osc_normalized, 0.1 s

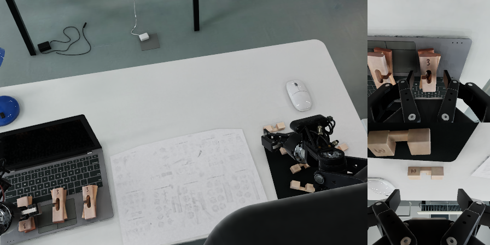R 466 -278 56, 74 7 -67, -9 100 0, 88. L 335 468 41, 26 3 -97, -12 99 0, 59. Camera 85 72 964, 44 -7 -90, -16 -99 0

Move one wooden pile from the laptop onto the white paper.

[0.000, 0.000, 0.000, 0.000, 0.000, 0.000, -1.00, 0.002, 0.001, -0.014, 0.000, 0.000, 0.000, -0.32]
